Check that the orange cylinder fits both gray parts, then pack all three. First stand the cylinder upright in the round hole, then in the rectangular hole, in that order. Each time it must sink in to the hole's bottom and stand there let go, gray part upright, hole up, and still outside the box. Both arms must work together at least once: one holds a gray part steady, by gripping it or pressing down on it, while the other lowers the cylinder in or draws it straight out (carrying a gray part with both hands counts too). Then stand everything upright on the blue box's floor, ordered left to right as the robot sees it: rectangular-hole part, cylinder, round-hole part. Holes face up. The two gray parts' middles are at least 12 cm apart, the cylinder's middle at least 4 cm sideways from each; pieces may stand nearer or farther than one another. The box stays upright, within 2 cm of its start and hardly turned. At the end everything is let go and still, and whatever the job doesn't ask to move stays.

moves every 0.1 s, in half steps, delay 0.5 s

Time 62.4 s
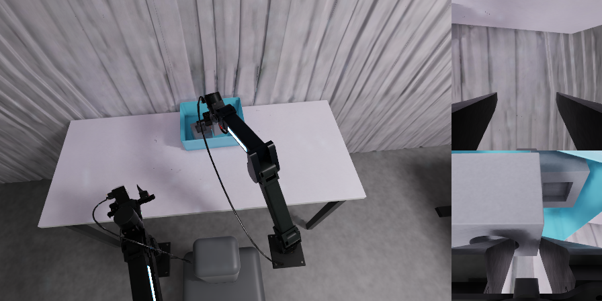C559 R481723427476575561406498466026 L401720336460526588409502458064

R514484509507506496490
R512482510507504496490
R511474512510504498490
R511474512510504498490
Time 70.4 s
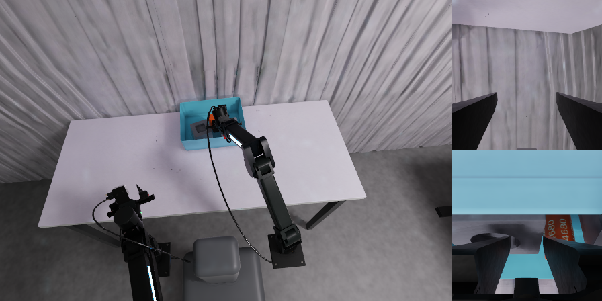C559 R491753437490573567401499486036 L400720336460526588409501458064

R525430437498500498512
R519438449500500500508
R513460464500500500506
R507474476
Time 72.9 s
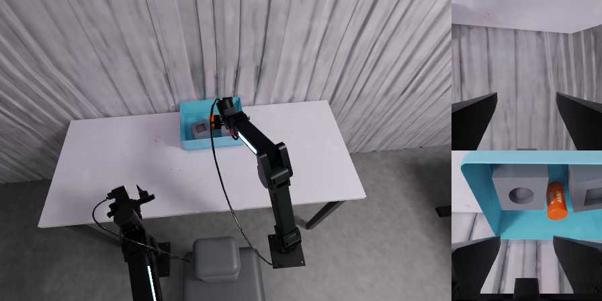C559 R498724421491574567401500486059 L400720336460526588409501458064

hold
hold
hold
hold
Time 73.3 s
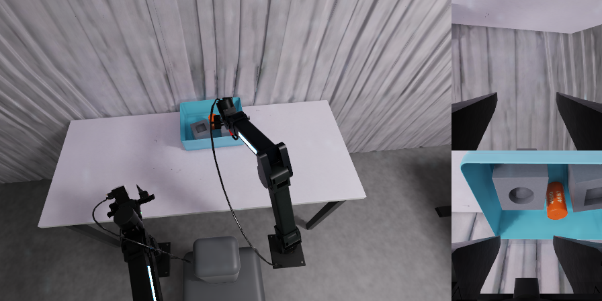C559 R498723421491574567401500486059 L400720336460526588409501458064

hold
hold
hold
hold
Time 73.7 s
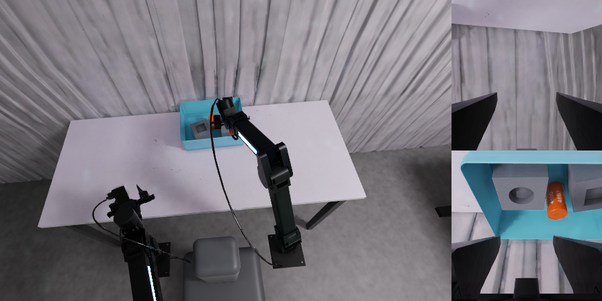C559 R498723421491574567401500486059 L400720336460526588409501458064

done
